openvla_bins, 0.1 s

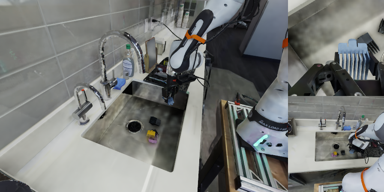R 155 24 860, -7 88 47, -77 26 -59, 50. Camera 688, 5 -80 -60

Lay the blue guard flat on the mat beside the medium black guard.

133 116 128 129 125 126 28
